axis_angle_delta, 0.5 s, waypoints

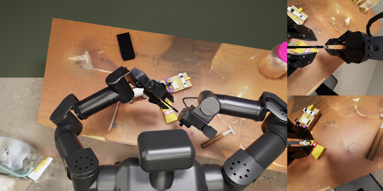R 304 -153 149, 31 3 -95, -76 61 -22, 15. L 348 -78 212, -24 -58 -78, -76 62 -22, 32. Camera 13 58 1315, 32 -1 -95, -1 -100 1

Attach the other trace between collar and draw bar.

right position: 0.1 0.0 0.1; rotation: 0.46 -0.87 0.17 0.2; gripper: 0.0
left position: -1.0 -2.8 -5.0; rotation: -0.22 0.78 0.58 0.3; gripper: 3.3
